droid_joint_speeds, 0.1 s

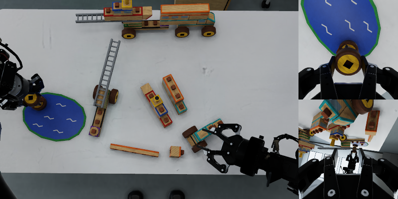R joints 38 -67 7 114 -138 -10 6, 279 -136 141, 38 76 -53, -92 33 -20, 46. L joints -94 25 72 -46 -28 -45 27, 420 397 80, 3 1 -100, -64 77 -1, 52. Camera 166 21 1005, 26 0 -97, -1 -100 0

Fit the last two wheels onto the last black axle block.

[0.00, 0.00, 0.00, 0.00, 0.00, 0.00, 0.00, 0.47, -0.02, 0.07, 0.00, -0.15, 0.06, 0.13, -0.16, 0.87]
